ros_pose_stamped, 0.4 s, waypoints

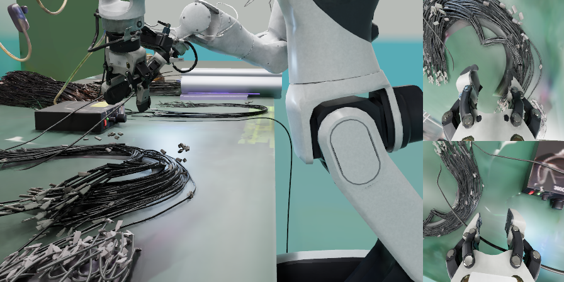R 460 -46 135, 67 21 -71, 20 -97 -11, 52. L 393 322 151, 0 -32 -95, -85 49 -16, 53. Camera 194 1339 292, 4 -98 -21, -100 -4 0
right_pose: {position: {x: 0.4597, y: -0.0456, z: 0.1355}, orientation: {x: -0.923, y: -0.073, z: -0.368, w: 0.086}}
right_gripper: {position: 0.0521}
left_pose: {position: {x: 0.3931, y: 0.3222, z: 0.1505}, orientation: {x: 0.484, y: -0.860, z: 0.139, w: 0.078}}
left_gripper: {position: 0.0528}

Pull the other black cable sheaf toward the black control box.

right_pose: {position: {x: 0.4267, y: -0.2049, z: 0.1318}, orientation: {x: -0.938, y: -0.045, z: -0.333, w: 0.086}}
right_gripper: {position: 0.0525}
left_pose: {position: {x: 0.3919, y: 0.2043, z: 0.1549}, orientation: {x: 0.468, y: -0.868, z: 0.125, w: 0.105}}
left_gripper: {position: 0.0537}
